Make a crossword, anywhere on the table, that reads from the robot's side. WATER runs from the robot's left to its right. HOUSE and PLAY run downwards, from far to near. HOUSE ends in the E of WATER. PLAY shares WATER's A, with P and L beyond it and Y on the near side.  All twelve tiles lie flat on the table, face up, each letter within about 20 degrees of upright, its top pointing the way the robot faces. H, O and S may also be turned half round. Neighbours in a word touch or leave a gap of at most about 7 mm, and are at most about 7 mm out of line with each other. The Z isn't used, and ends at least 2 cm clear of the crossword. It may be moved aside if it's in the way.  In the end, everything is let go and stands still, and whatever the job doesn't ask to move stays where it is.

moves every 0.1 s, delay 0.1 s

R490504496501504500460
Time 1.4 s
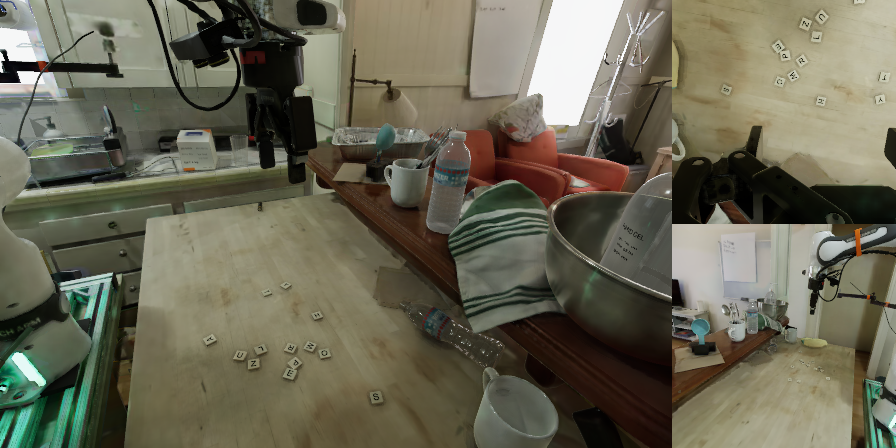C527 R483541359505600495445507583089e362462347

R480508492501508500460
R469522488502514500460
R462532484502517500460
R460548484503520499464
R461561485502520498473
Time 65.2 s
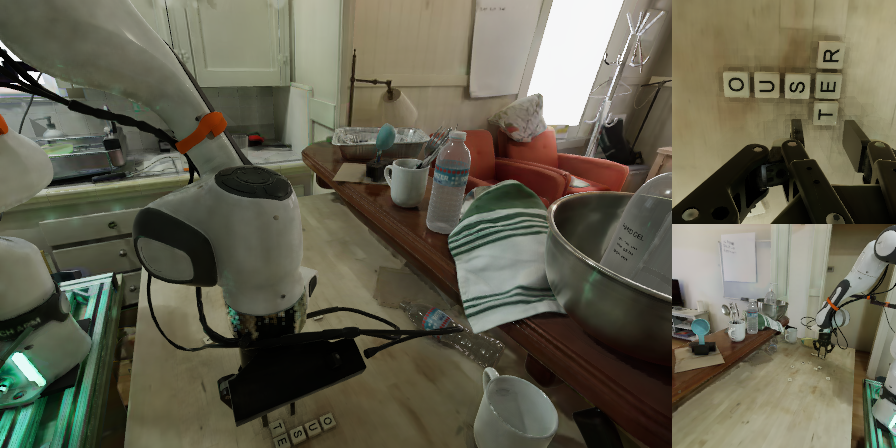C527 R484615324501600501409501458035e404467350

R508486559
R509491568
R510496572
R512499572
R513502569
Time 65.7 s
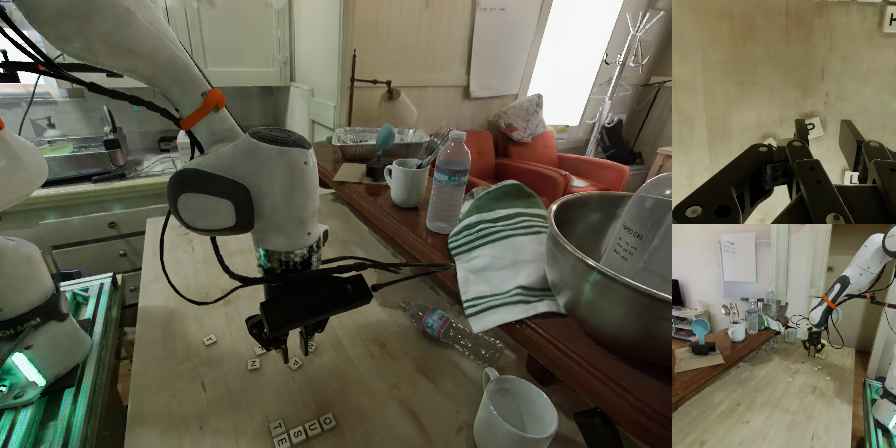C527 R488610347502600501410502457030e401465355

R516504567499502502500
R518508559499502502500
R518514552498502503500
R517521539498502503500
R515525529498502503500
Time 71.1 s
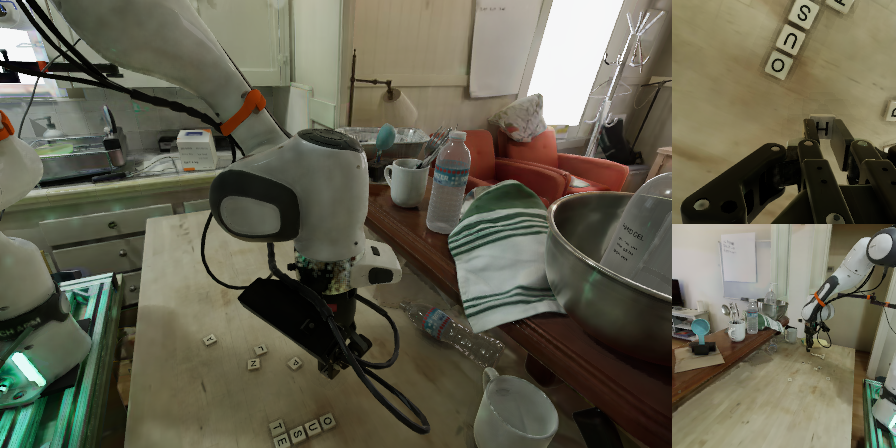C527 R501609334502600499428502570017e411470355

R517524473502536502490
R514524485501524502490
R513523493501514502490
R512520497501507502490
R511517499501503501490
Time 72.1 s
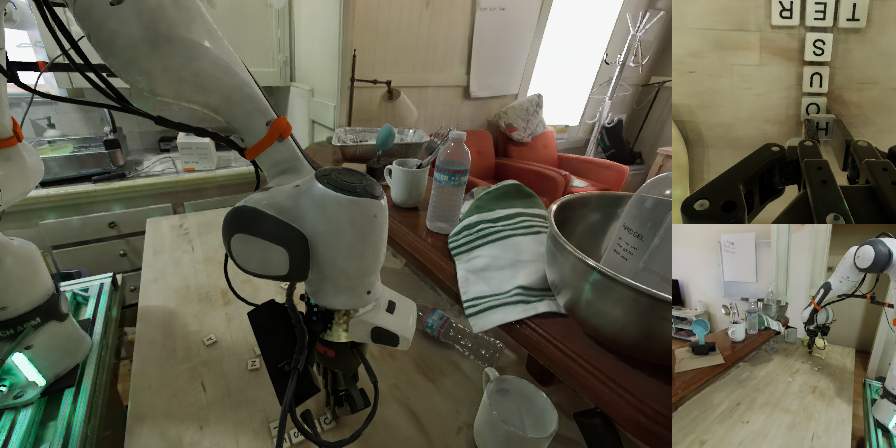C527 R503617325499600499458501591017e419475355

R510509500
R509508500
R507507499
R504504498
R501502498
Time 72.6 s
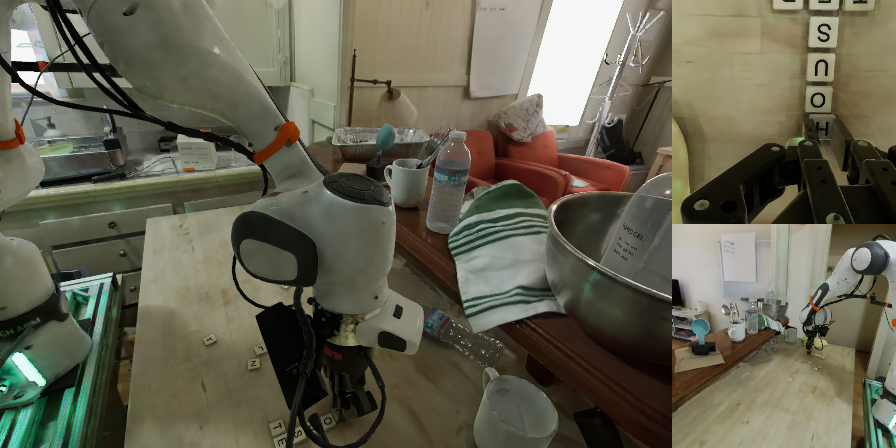C527 R506619326500600500459500591017e422476355

hold
hold
R498499501
R498499501
R498499501
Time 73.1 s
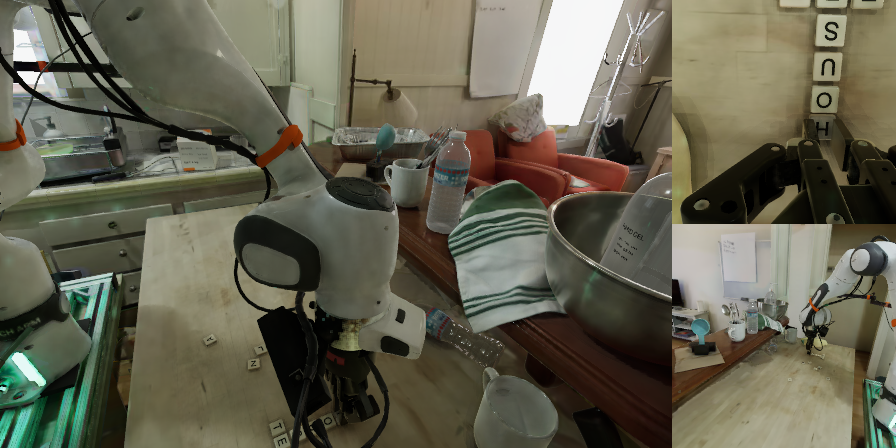C527 R506619325500600500458500591017e422477354

R498499501
R498499501
R498499501
R498499501
R498499501500501500518
R498499501500501500518
R498499501500501500518
R498499501500500500510
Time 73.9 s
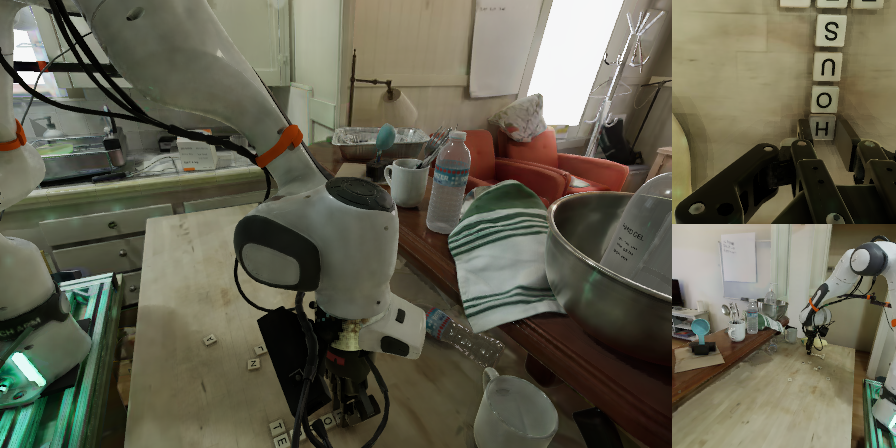C527 R506619325500600500458500591030e422477354

R499499501
R499498501
R499498501
R499498501
R499498501
R500498501
R500498501
hold
R499494500
R499490500
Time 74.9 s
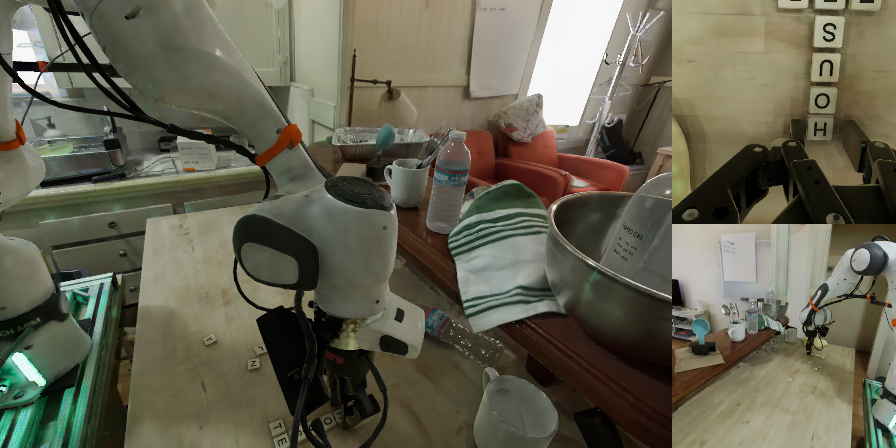C527 R506619325500600500458500591036e422476354

R492484504
R484480507
R469480514500500501494
R456480520499501502495
R442484526
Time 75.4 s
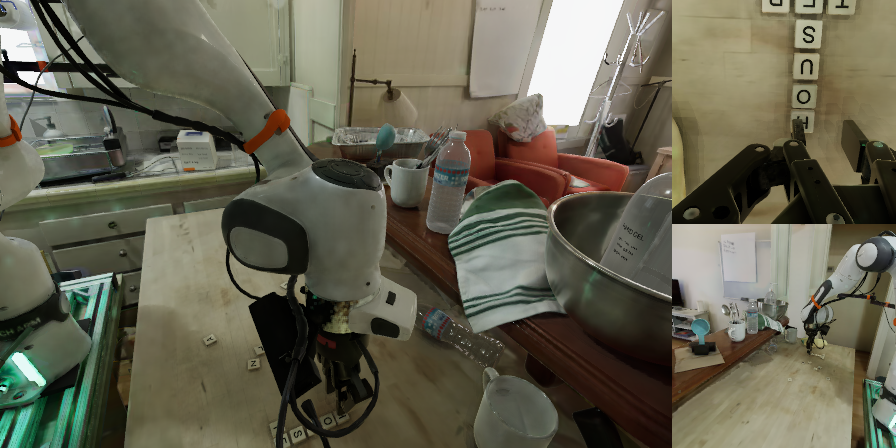C527 R503614328501600501458500591032e416473355

R433488531
R429491534499511500500
R427493534500521499500
R427494534500537499500
R428494534500549499500
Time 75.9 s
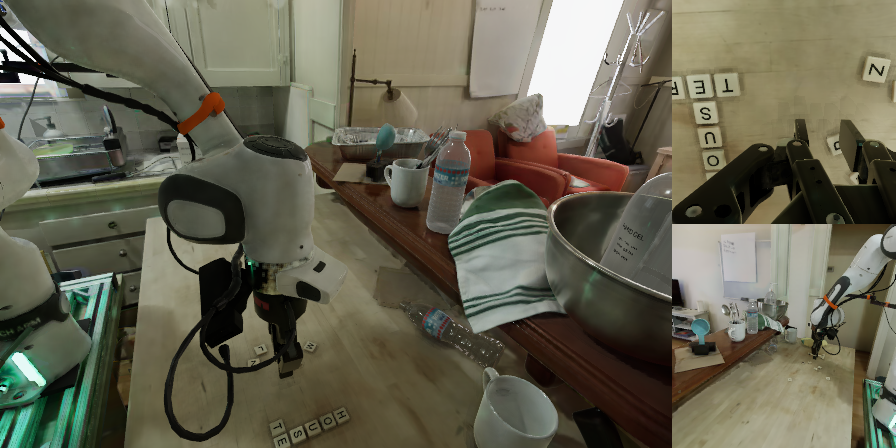C527 R480612342499600500470499595030e399465354

R431495534499557499500
R432496535499561498500
R439499531499562498500
R445502526499562498500
R458506516499555499500
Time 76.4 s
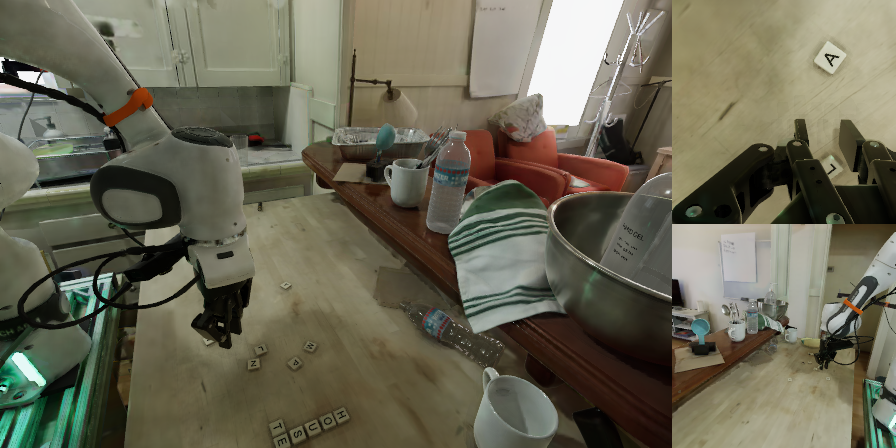C527 R455613357498600501537500593030e381461353

R471509510499547499500
R486510503499532499500
R494511499499519500500
R495512497500510501500
R495514496500506502500
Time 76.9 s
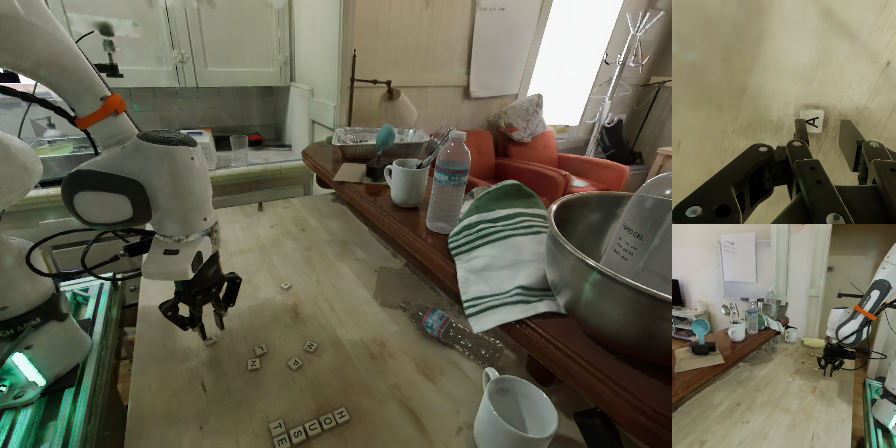C527 R447615362502600501574498567030e374461354

R495514496500504503500
R494514496499503504500
R495512496499502504500
R496510496499502503500
R498508496499502503500
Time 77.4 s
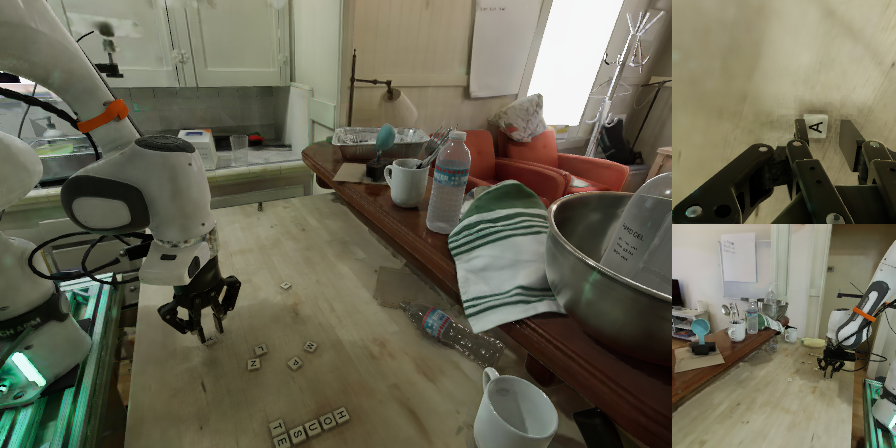C527 R446617362502600501575498566030e376461354

R498507496499502502500
R499506497
R502503498
R504500499
R506498500
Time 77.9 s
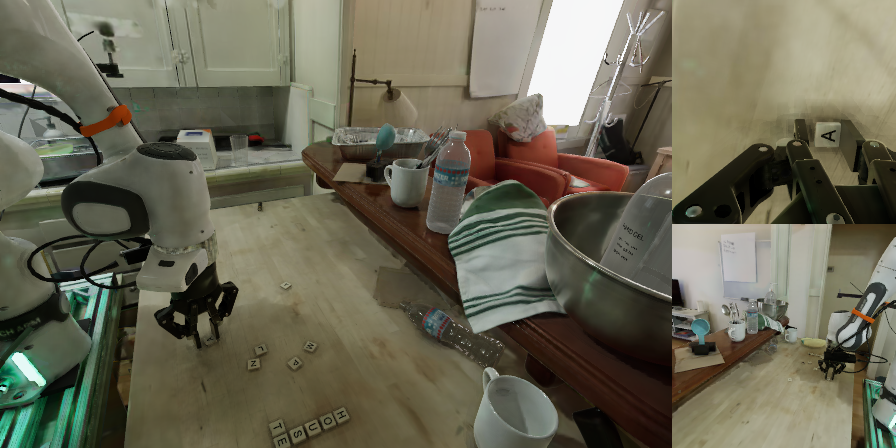C527 R444619361499600500577500564030e379461355

R506497500
R505497500
R503498500
hold
hold
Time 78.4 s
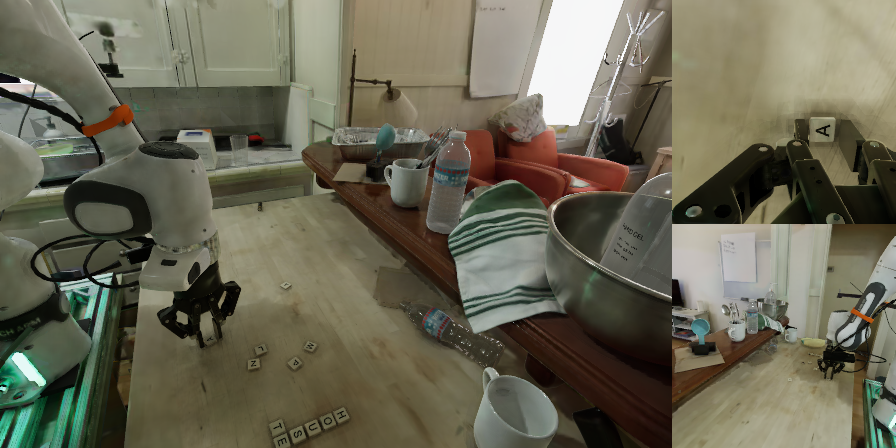C527 R446619361500600500577500564030e379461355

hold
hold
R500501499
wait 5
R501502500
R501502500
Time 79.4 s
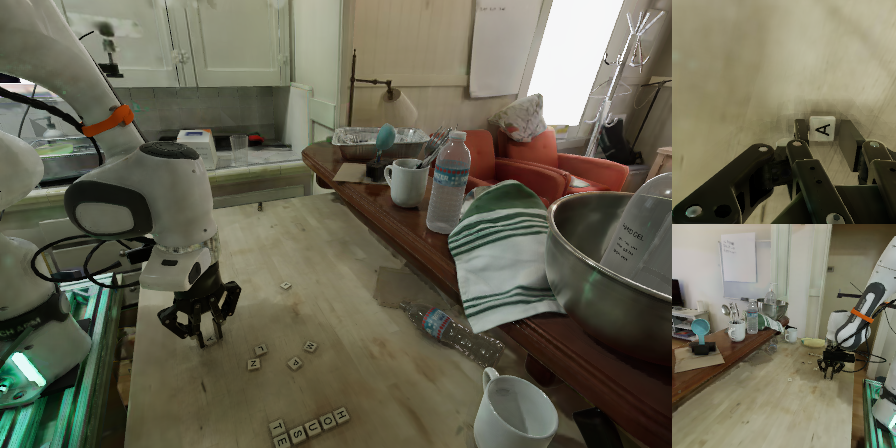C527 R446619361500600500577500564030e379461355

R501502500
hold
hold
hold
hold
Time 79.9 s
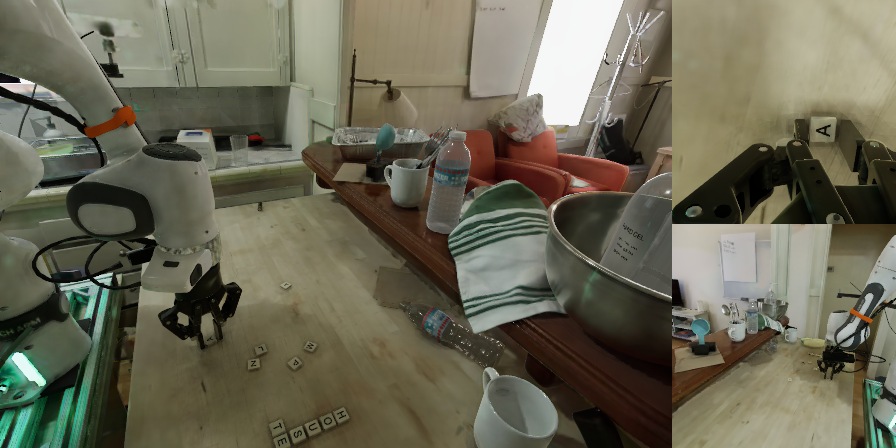C527 R446619361499600500577500564030e380461355

hold
R501500500500500499470
R501500500500499499470
R500500500500500500473
R499500500500500500482
R499500500500500500483
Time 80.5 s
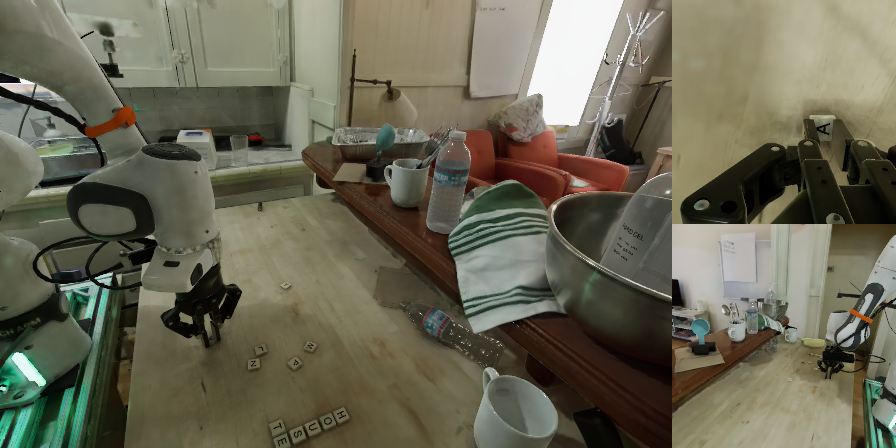C527 R447619361500600500576500565017e380461355

R499500500500500500483
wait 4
R499495500
R499490500
R502485498500487500490
R505481497500475500490
R513478493500459500490
R519478491501449500490
R526480488501443501490
R530482486501440501490
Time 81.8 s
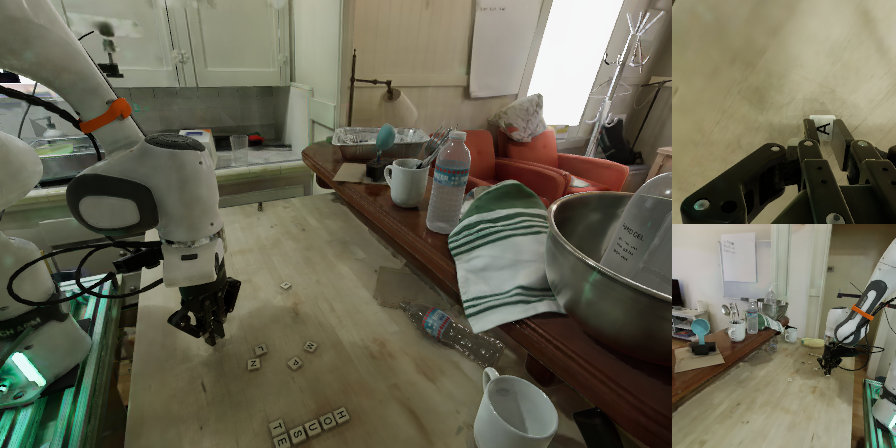C527 R451615357501600499539500592017e378461353

R533486483500439502490
R534489481500438502490
R533494478499438502490
R533498476499437503490
R532501474499437503490
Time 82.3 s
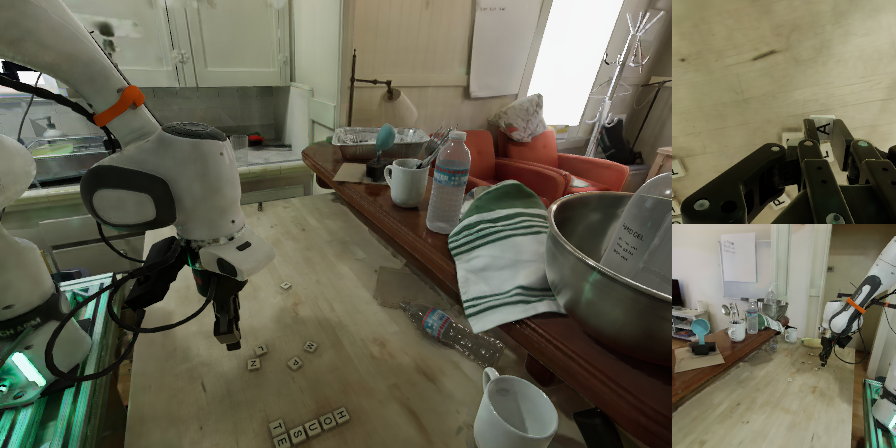C527 R462610349503600500472501596017e381461350

R532502473499438503490
R531503473500438503490
R530504472500438503490
R528505472500438502490
R526506471500437502490
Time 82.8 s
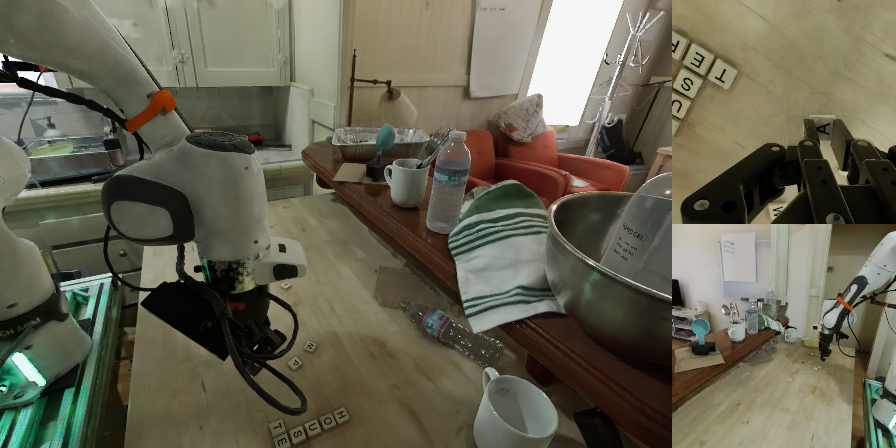C527 R472611337502600499413502549017e390463351

R523508474500439502490
R521509477501441502490
R517510483501448502490
R513511487501454501490
R510511494501469501490
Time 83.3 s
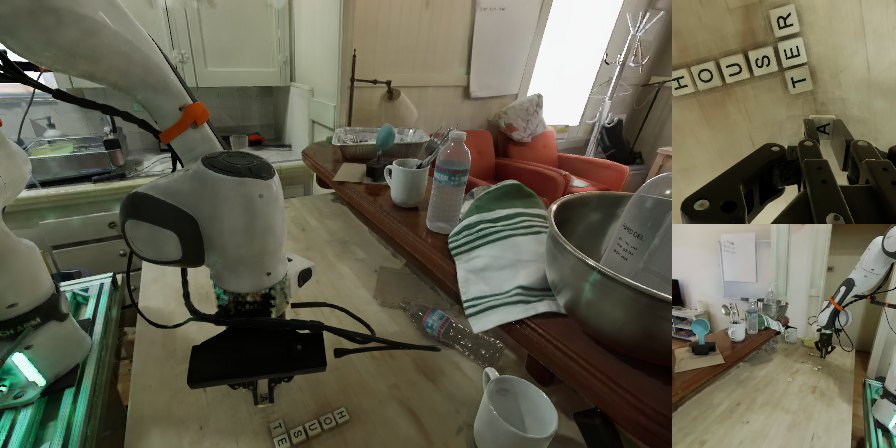C527 R478615327500600499404499473017e400465353

R508511499501482500490
R508509503501491499490
R508508504502495499490
R508505504502497499490
R508503503502498499490
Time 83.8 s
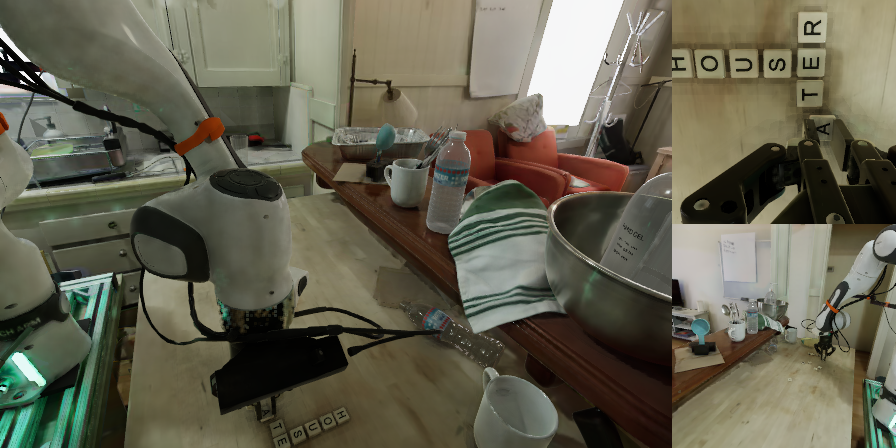C527 R478618326498600499408498460017e405467354

R508501502
R507500503
R507499503
R507498504
R507498504
R507498504
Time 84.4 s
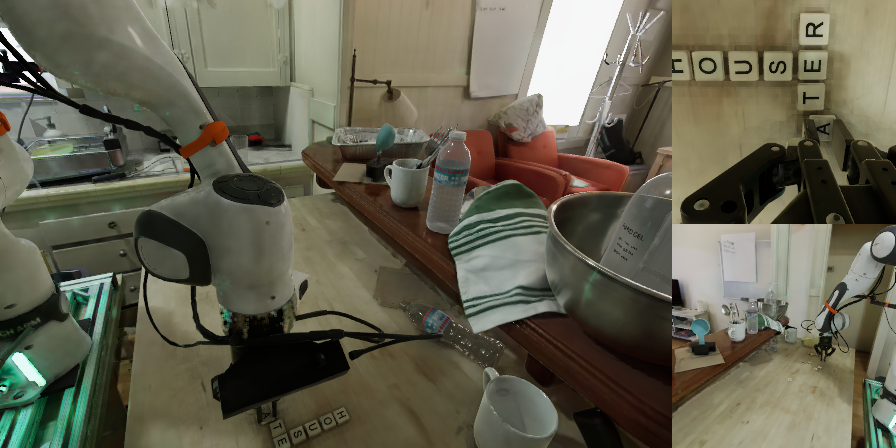C527 R479619326498600499409498460017e406468355

R506498503
R504499502
R502500500
hold
hold
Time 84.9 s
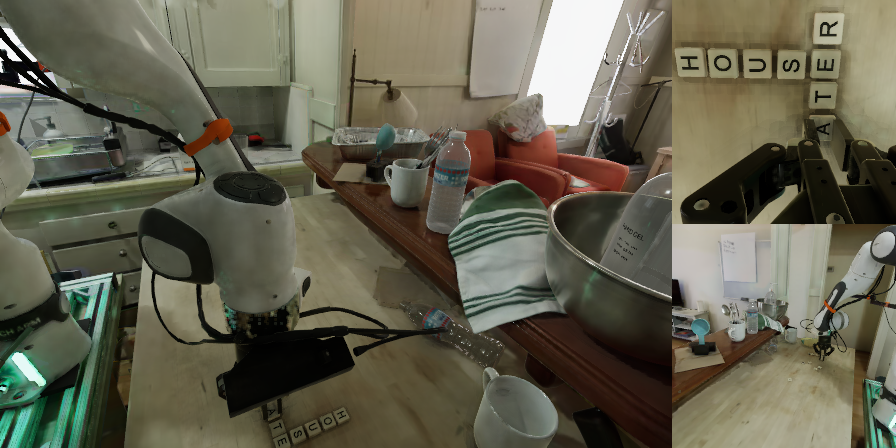C527 R480619326500600500409500459017e406468355

hold
hold
hold
R500500501500500500518
R500500501500500500518
R500500501500500500518
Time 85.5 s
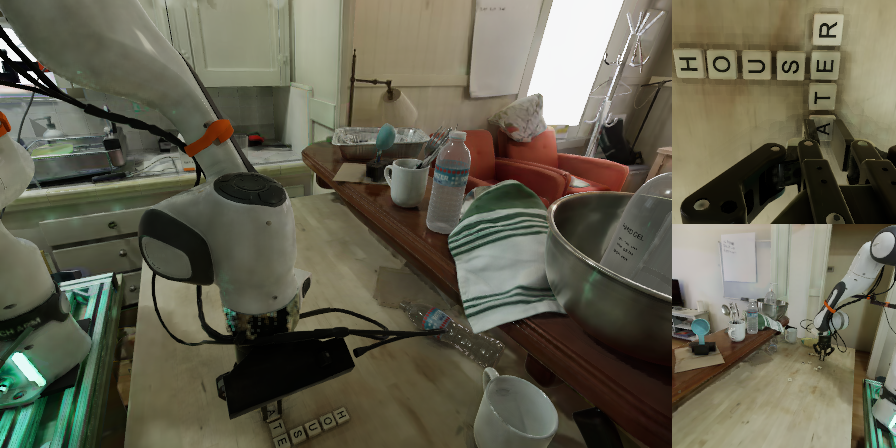C527 R480619326499600500409500458018e407468355

R500500500500500500517
R500500500500500500508
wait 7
R500495500
R500490500
R502484507500508500500
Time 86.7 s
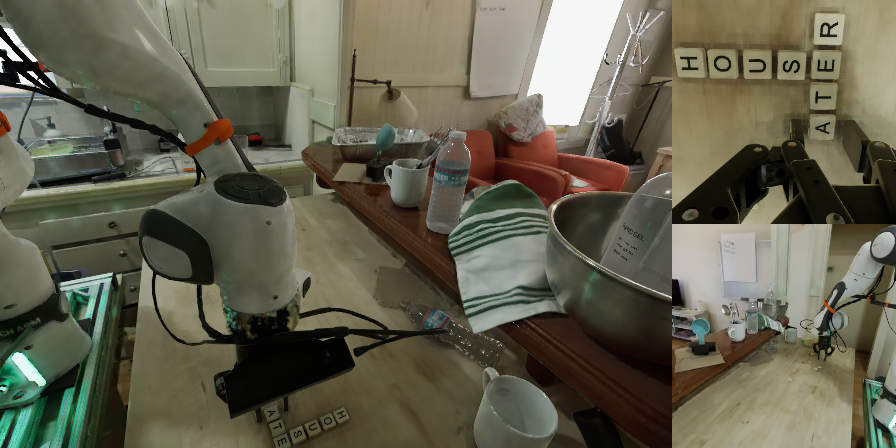C527 R480619326500600500409500458036e406468355

R504479515500516500500
R507478530500526500494
R510478543501532501494
R513483554501536501500
R515488560501538502500
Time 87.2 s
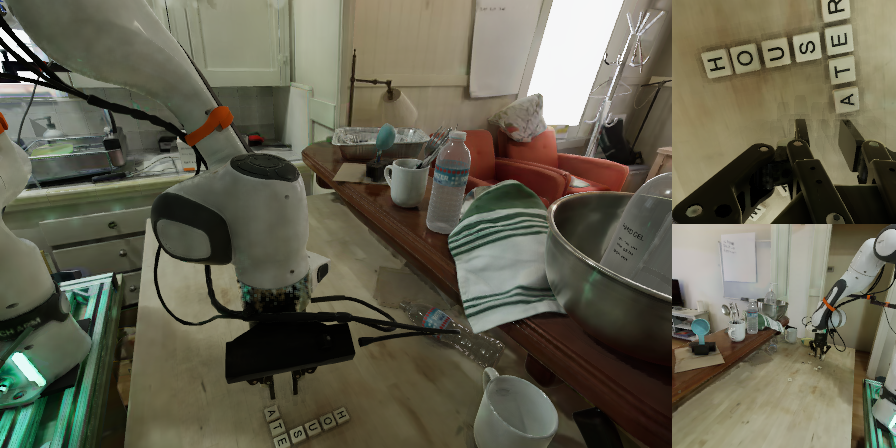C527 R486614336501600500401501487030e405467357

R515495557500538502500
R514500552500537502500
R510508538499533502500
R508513527499530503500
R504515515499521503500
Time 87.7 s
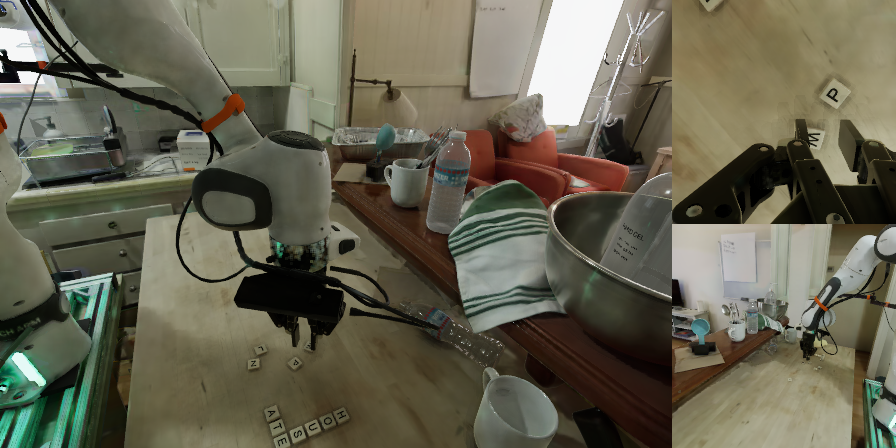C527 R491614354502600501404501529030e406468361

R503515507499513502500
R502512502499507501500
R501510501499504501500
R501507501
R501505502
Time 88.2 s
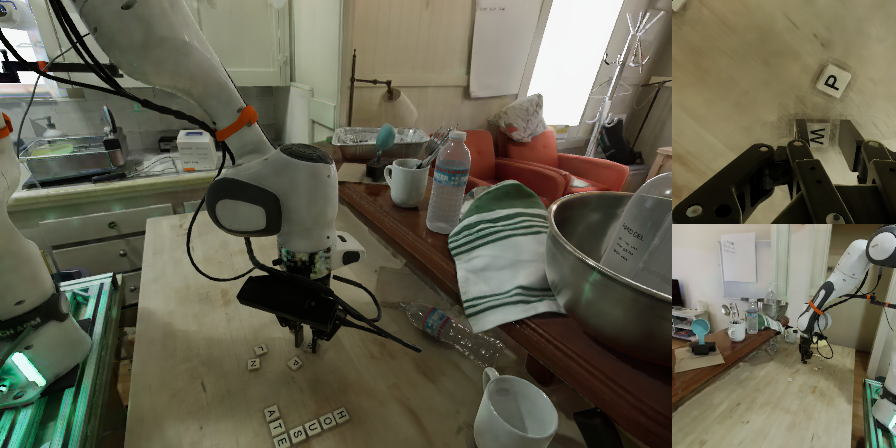C527 R492618355500600501407500538030e410470364

R502502501
R502501501
hold
hold
hold
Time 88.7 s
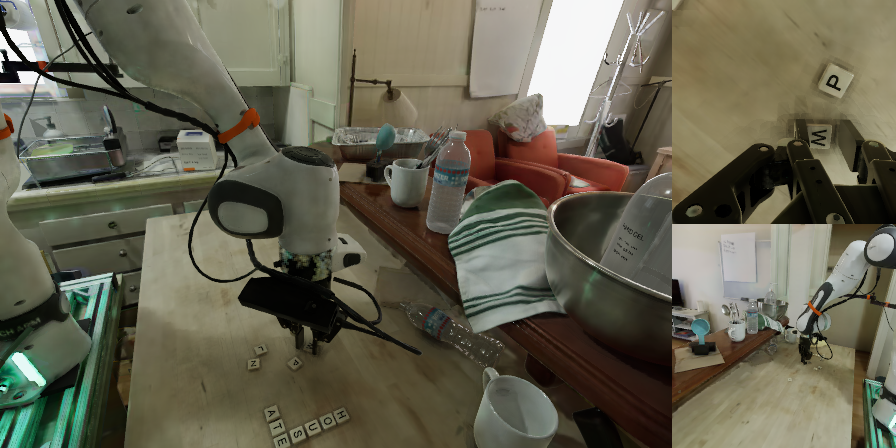C527 R492619356499600500408499538030e411470365

hold
hold
hold
hold
hold
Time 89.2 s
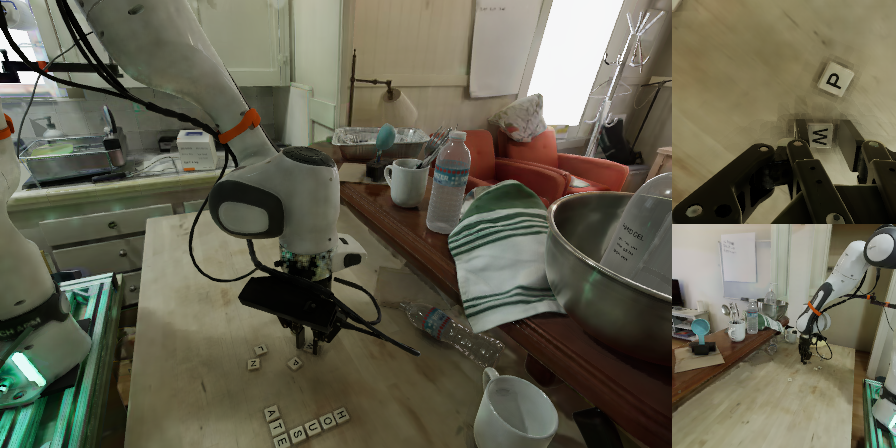C527 R492619356500600500408500540030e411471365

R500500501
R501501501500501500500
hold
hold
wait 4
R500500500500500500471
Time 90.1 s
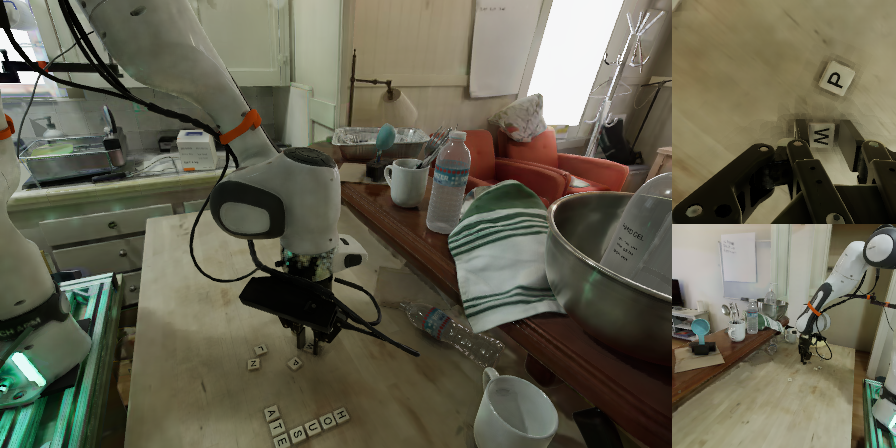C527 R492619356500600500408500540030e412471365

R500500500500500500471
R500500500500500500473
R500500500500500500483
R500500500500501500483
R500500500500501500483
hold
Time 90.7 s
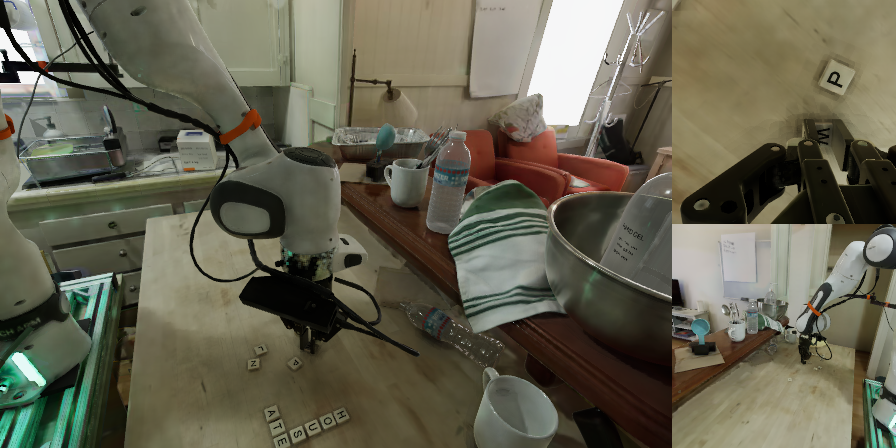C527 R492619356500600500409500541018e412471365

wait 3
R500495500
R500490500
R497486498500512500490
R494483495500525500490
R487482491500540500490
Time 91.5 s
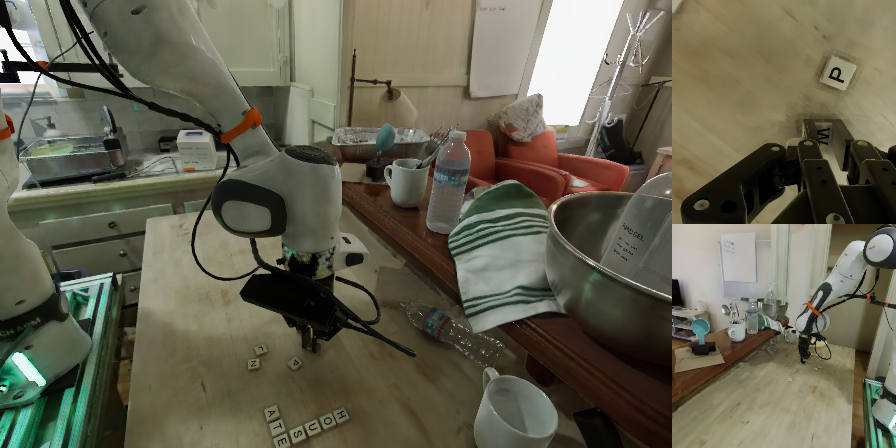C527 R493618356500600500412501547018e411470365

R480481487501549501490
R472482483501555501490
R466483480502558502490
R464486478502559501490
R464488478503560501490
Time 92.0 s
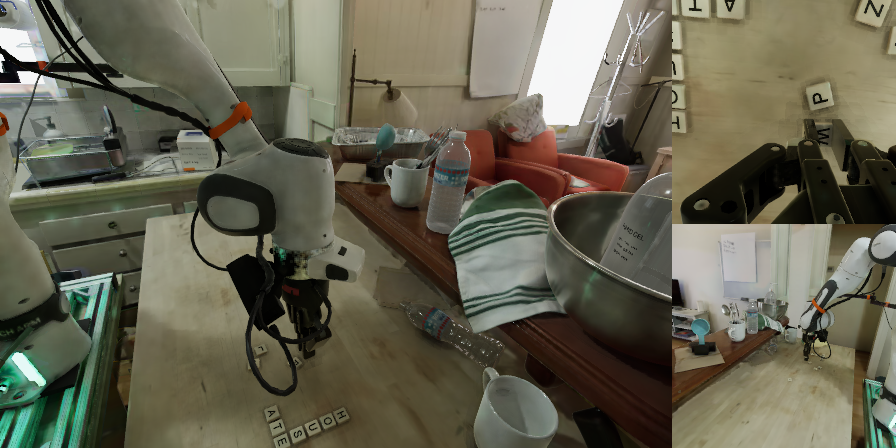C527 R490615349501600498460503592018e407468363

R466491477503560501490
R469493476503560501490
R473496476502560500490
R476498475502560500490
R479500477502558500490
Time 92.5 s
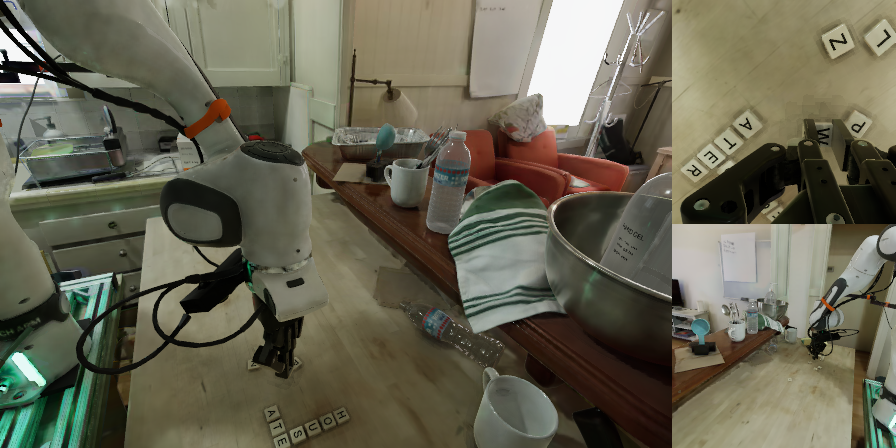C527 R482614339500600498538501593018e402466358

R482502479502556500490
R486503485502549499490
R488505490502544499490
R490508496502529500490
R491511498501516500490
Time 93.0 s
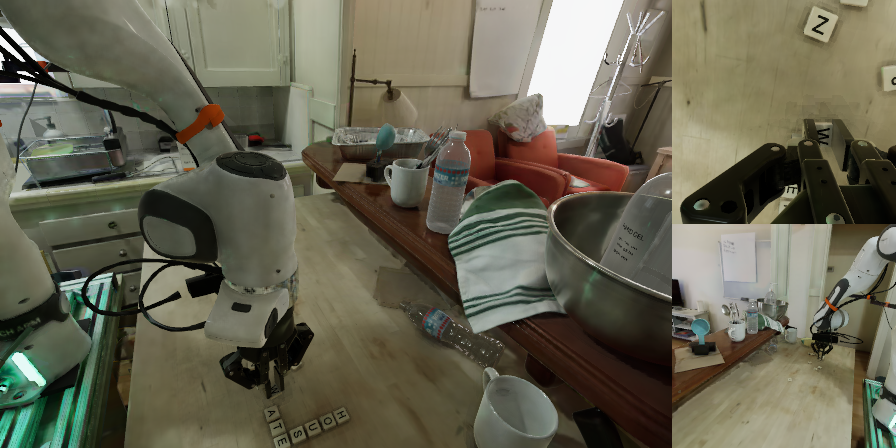C527 R479615333501600499588500547017e402466357

R492512498501507501490
R492512499500503501490
R492510500
R493507500
R493505500
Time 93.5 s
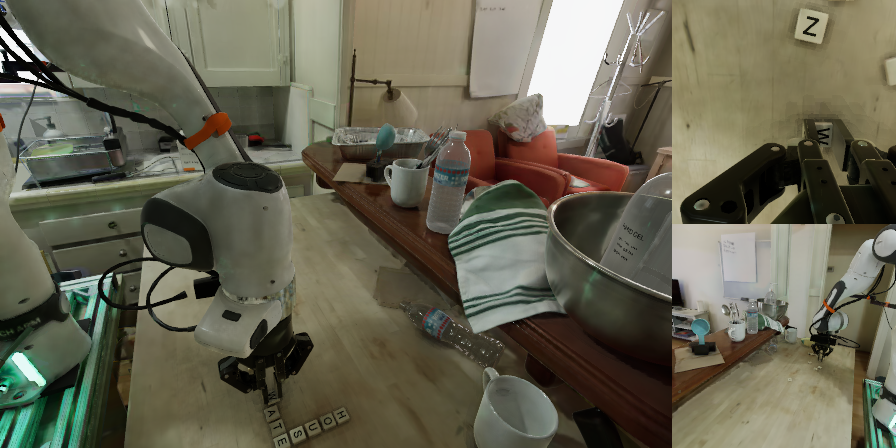C527 R479618332500600499591500541017e405467358

R494503500
R494502500
R494502500
R495501500
R497500501
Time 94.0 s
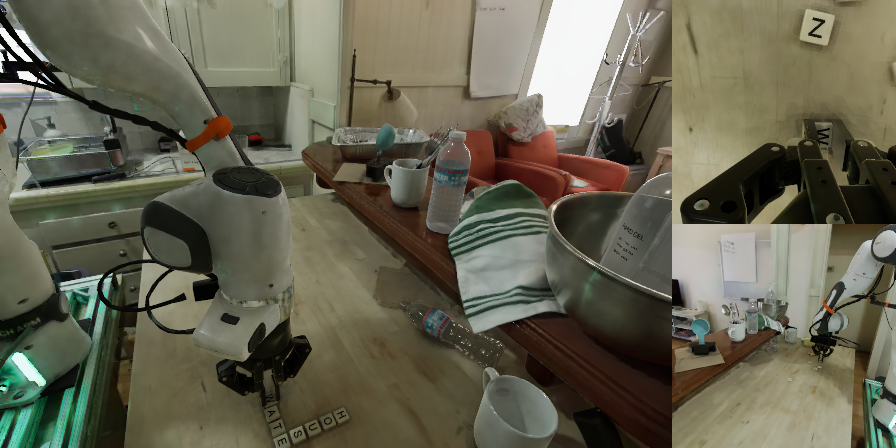C527 R478619332500600499591501541017e405467359

hold
R500499502
R500498502
R500498501
hold
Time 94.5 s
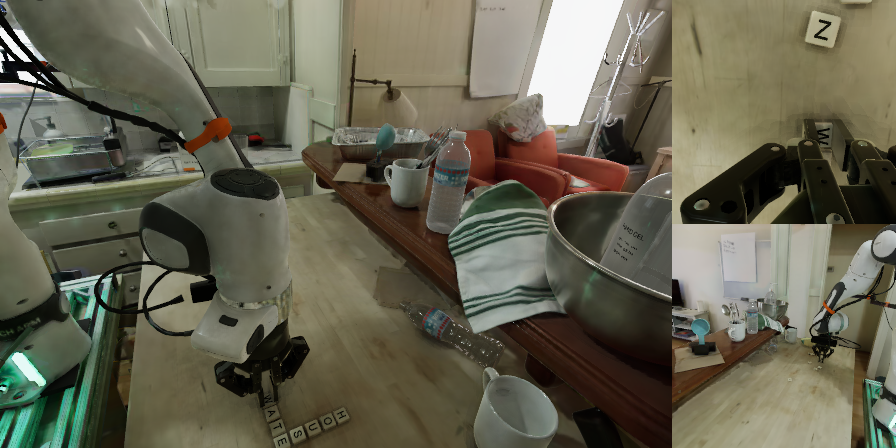C527 R477619332500600499591501542017e405467358

hold
hold
hold
hold
hold
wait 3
